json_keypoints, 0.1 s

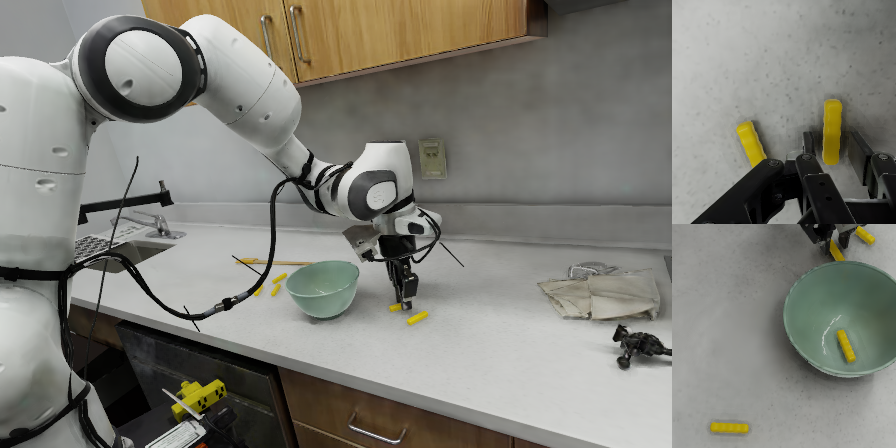R 607 13 18, -1 2 -100, 40 92 2, 30. Camera 118 -556 467, 50 80 -32, 80 -57 -17
{"arm": {"points": [608.8, 10.6, 137.8, 597.3, -9.7, 17.4, 617.2, 36.3, 18.2]}}

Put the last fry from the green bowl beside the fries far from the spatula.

{"arm": {"points": [610.0, 9.9, 137.8, 598.7, -13.6, 17.9, 618.9, 32.7, 17.6]}}
